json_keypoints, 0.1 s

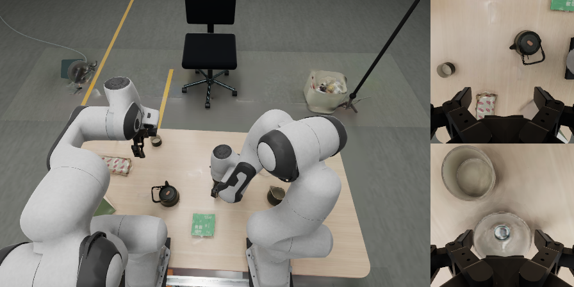R 289 -52 24, -1 0 -100, -90 44 1, 85. L 336 251 315, 0 0 -100, -100 0 0, 85. Camera -178 -17 1121, 55 -1 -84, 0 -100 1
{"right": {"points": [289.6, -52.2, 144.4, 335.8, -75.1, 24.0, 241.5, -29.0, 24.8]}, "left": {"points": [336.7, 251.0, 435.0, 284.0, 251.3, 315.1, 388.9, 251.2, 314.9]}}

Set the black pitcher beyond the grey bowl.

{"right": {"points": [289.1, -58.1, 179.8, 335.4, -81.6, 59.5, 241.0, -35.7, 60.0]}}
